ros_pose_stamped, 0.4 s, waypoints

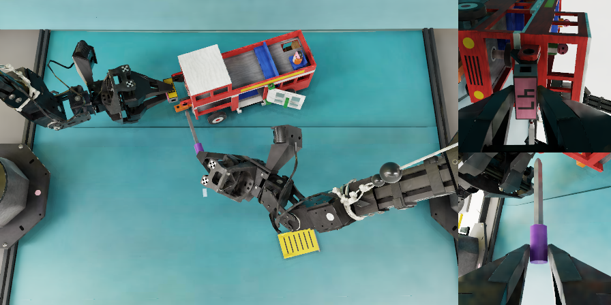R 60 57 101, 58 74 -34, 20 -53 -82, 13. L 193 137 98, 33 -93 -18, 4 -18 98, 17. Camera -149 8 809, 29 1 -96, 0 -100 -1
right_pose: {position: {x: 0.0603, y: 0.0572, z: 0.1010}, orientation: {x: -0.816, y: 0.062, z: -0.317, w: 0.478}}
right_gripper: {position: 0.0132}
left_pose: {position: {x: 0.1933, y: 0.1368, z: 0.0984}, orientation: {x: 0.758, y: 0.123, z: 0.112, w: 0.630}}
left_gripper: {position: 0.0171}

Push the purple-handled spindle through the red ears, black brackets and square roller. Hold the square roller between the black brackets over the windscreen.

right_pose: {position: {x: 0.0603, y: 0.0571, z: 0.1009}, orientation: {x: -0.817, y: 0.062, z: -0.318, w: 0.477}}
right_gripper: {position: 0.0000}
left_pose: {position: {x: 0.1944, y: 0.1329, z: 0.0983}, orientation: {x: 0.760, y: 0.120, z: 0.108, w: 0.630}}
left_gripper: {position: 0.0000}
